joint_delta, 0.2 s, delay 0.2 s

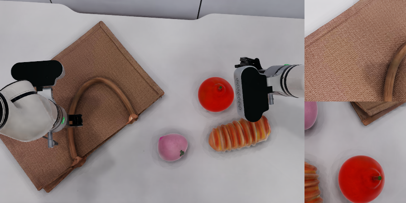R joints 92 90 -52 53 -125 -24 31, 497 -153 105, 34 26 -90, 90 20 40, 55. L joints -80 -80 23 -72 -106 20 118, 381 244 49, 18 2 -98, 15 -99 0, 31. Camera 162 31 937, 31 2 -95, 7 -100 0

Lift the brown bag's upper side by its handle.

R499500500500500500500500 L517481495526497501509499
